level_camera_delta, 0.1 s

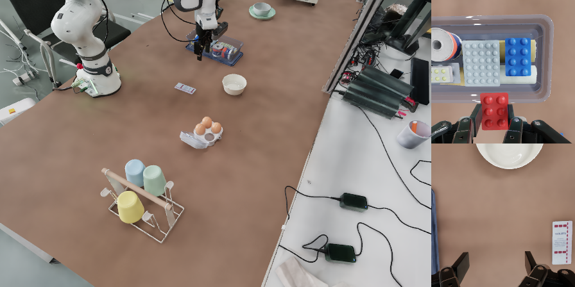R -29 732 1066, -1 100 -1, -46 -2 -89, 76. L 4 723 1366, 1 100 0, -87 1 49, 37. Camera 848, 3 81 59, 100 -4 0

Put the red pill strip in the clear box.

R460495456502499499501 L457508467500501502463
